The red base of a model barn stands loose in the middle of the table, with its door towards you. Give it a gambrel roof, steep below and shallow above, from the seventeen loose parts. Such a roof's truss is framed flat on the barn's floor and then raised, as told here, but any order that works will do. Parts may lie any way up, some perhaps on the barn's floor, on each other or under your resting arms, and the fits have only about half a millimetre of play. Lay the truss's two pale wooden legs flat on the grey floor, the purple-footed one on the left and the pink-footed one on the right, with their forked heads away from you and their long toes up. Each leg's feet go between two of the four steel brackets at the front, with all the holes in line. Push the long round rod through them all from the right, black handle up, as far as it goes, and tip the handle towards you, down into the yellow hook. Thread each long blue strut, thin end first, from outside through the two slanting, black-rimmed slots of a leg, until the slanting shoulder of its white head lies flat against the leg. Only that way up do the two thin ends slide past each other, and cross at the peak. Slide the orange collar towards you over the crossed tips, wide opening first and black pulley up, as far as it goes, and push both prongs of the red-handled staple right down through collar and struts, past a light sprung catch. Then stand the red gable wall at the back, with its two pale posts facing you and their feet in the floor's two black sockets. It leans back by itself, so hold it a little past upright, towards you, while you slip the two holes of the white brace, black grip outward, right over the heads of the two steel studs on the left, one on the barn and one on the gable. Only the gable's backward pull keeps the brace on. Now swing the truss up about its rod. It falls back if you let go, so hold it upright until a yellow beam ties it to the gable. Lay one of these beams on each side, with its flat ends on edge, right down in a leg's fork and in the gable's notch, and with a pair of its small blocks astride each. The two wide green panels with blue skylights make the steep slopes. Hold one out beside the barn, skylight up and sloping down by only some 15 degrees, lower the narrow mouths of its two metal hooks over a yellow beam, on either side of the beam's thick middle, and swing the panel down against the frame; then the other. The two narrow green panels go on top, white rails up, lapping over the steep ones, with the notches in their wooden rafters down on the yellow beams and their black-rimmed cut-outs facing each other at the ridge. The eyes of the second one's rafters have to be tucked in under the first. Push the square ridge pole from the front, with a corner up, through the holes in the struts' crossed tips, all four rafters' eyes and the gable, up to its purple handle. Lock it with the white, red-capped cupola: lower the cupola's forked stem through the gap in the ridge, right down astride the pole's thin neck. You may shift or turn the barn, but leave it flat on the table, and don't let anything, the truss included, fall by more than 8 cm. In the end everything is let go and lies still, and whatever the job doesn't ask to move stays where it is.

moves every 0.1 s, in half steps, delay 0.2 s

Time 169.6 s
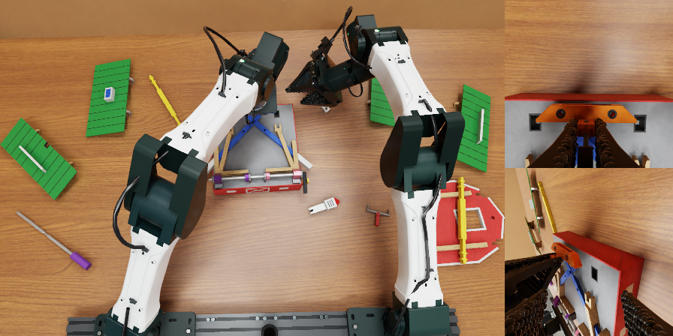C569 R524675360420560497560580501060 L498680357497593537600501506014

hold
L501504498
L500508494499500497490
L501510492
L501506492
L502500494
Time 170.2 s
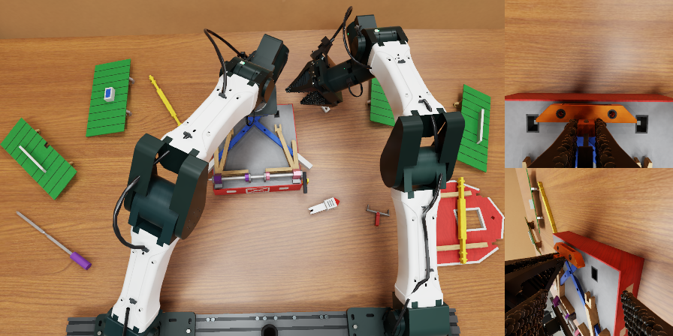C569 R524675360420560497560580501060 L498682357497593536600501506014

L501500492
L500500489
L500500489
L500502487
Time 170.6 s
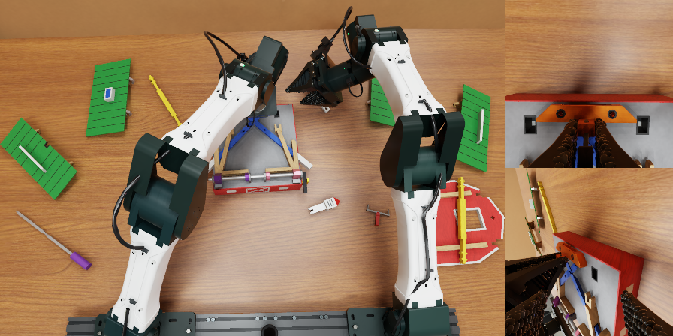C569 R524675360420560497560580501060 L498682357497593537600500506014

L500502487
L498502487
L498502487
L499502485
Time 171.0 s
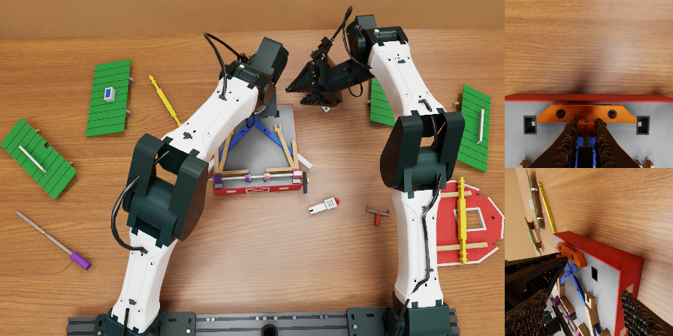C569 R524675360420560497560580501060 L498682357497592538600500506014

L498502482
L498502480
L499502478
L498502476
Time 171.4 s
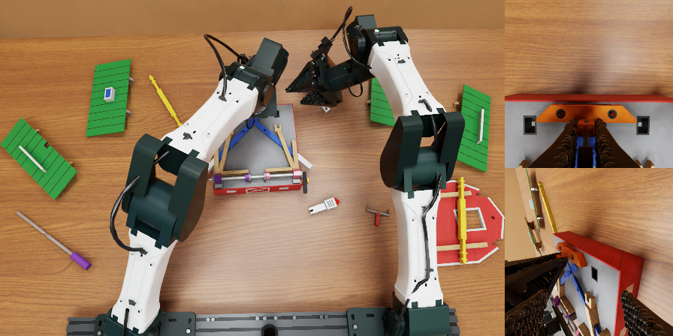C569 R524675360420560497560580501060 L498682357497592539600500506014

L498502476
L498502476496498501490
L500502477
L500500477
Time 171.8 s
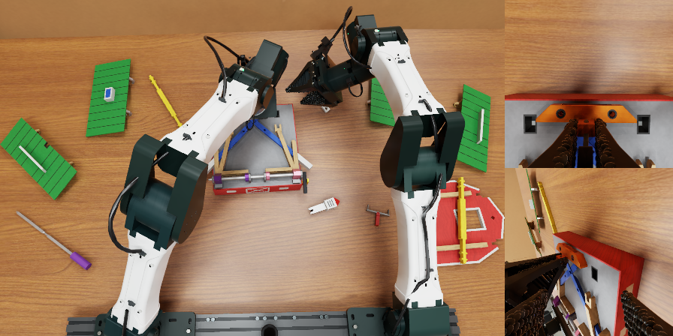C569 R524675360420560497560580501060 L498682356497592540600500506014

L500500477497498501490
L499500478
L498500476
L500500477497498501490
